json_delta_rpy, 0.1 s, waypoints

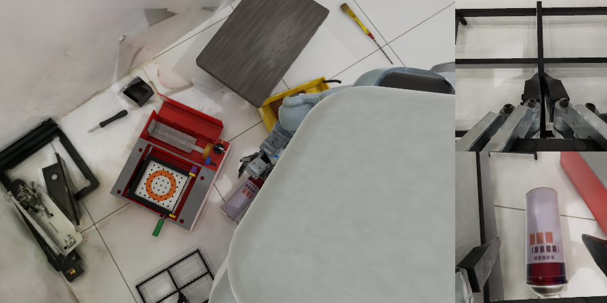R 115 -94 115, 2 64 -77, 97 -19 -13, 90. L 123 286 30, 54 -29 -79, -47 -88 0, 6. Camera 113 39 1200, 11 -17 -98, -85 -53 0

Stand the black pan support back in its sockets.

{"right": {"position": {"x": 0.2, "y": 0.9, "z": -0.5}, "rotation": {"roll": 0.0, "pitch": 0.0, "yaw": 0.1}}, "left": {"position": {"x": 0.0, "y": 0.0, "z": 40.0}, "rotation": {"roll": 0.2, "pitch": 0.1, "yaw": 0.0}, "grip": 0.00}}
